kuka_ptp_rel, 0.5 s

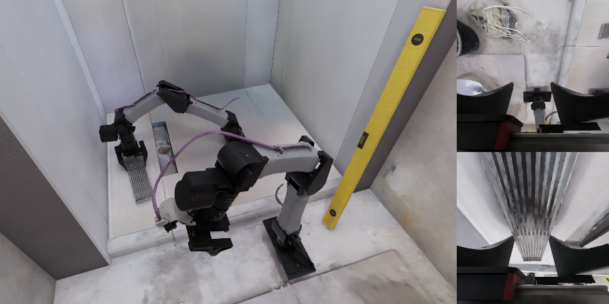R joints -7 145 117 -59 0 76, 481 -299 28, 3 0 -100, -99 -12 -3, 80. L joints 12 86 110 -87 5 10, 278 328 367, 45 0 -89, 1 -100 1, 87. Camera 329 666 1004, -21 -67 -71, -95 30 0

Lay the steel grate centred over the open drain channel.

R: PTP_REL {A1 -6.96, A2 -7.65, A3 -11.39, A4 2.95, A5 0.20, A6 -4.58}
R: GRIP(43.0)
